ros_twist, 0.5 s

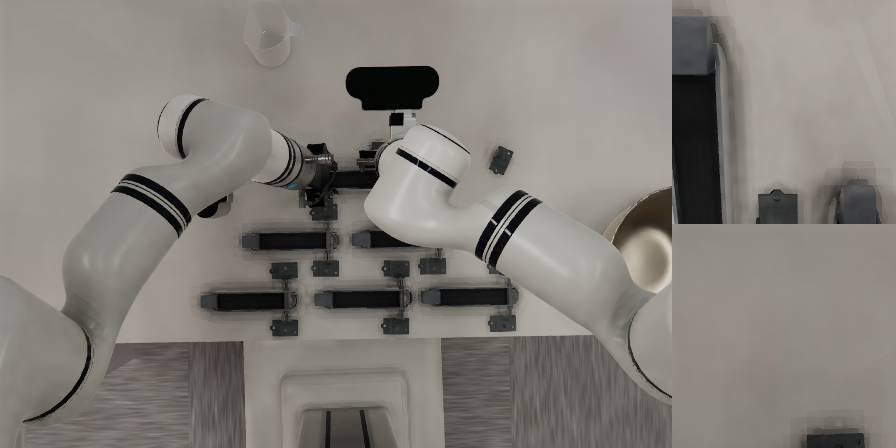R 414 -63 29, 21 -3 -98, 0 -100 4, 13. L 382 25 21, 0 -31 -95, 100 0 0, 30. Camera 295 20 720, 3 0 -100, -2 -100 0

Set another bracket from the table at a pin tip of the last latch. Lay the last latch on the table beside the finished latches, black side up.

right_twist: {linear: {x: -0.001, y: -0.001, z: -0.005}, angular: {x: 0.00, y: 0.00, z: 0.00}}
right_gripper: {position: 0.007}
left_twist: {linear: {x: 0.000, y: 0.000, z: 0.000}, angular: {x: 0.00, y: 0.00, z: 0.00}}
left_gripper: {position: 0.000}
